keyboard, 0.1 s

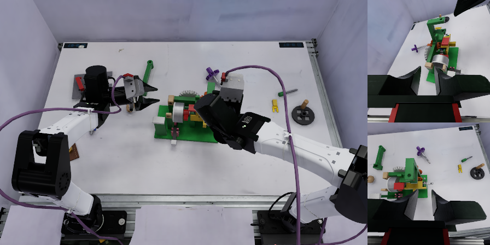R 105 744 461, 12 47 87, 99 3 -15, 35. L -109 762 526, 95 17 26, 20 32 -93, 34. Camera 955, -2 88 48, 100 2 0

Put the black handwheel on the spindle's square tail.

R> d9 f2 w9 k2 l1 z4
